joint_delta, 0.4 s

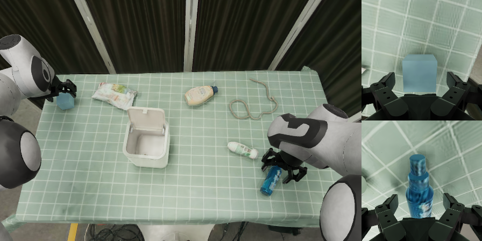R joints -9 22 -10 -136 11 133 -42, 369 -365 25, -37 21 -91, -51 -86 1, 74. L joints 13 45 8 -91 -8 136 144, 656 479 45, 0 0 -100, -25 97 0, 85. Camera 206 -28 884, 40 2 -92, 3 -100 0

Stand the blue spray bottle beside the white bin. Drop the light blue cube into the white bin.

R500500500499500500500501 L500498500496500500500500
